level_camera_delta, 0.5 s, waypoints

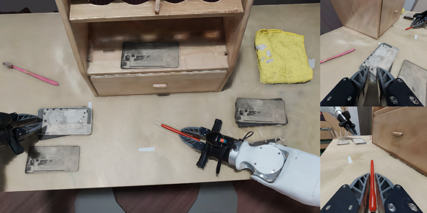R 85 826 168, -83 41 37, 40 0 92, 11. L -347 788 193, 59 68 45, 61 0 -80, 19. Camera 835, 1 96 30, 100 -2 0

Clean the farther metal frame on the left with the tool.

R475475500500500500489 L500502502500499500499
